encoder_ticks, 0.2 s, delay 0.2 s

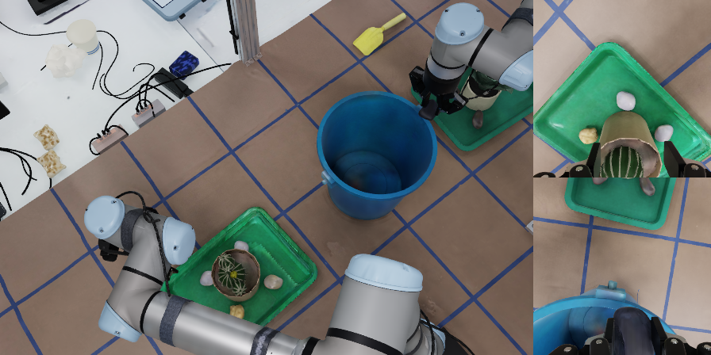R joints 106 -88 87 -88 -94 98, 455 -125 333, -3 -8 -100, -99 -15 4, 35. L joints -58 -109 -81 -91 86 -17, 561 544 228, -14 -16 -98, 75 -66 0, 58. Camera 158 520 1454, 32 -20 -93, -61 -79 -4
3256,1050,3035,1052,977,3159,35,1384,810,1123,1008,3025,1858,58

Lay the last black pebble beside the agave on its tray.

3251,1044,3031,1061,978,3154,0,1385,813,1127,1004,3025,1859,57
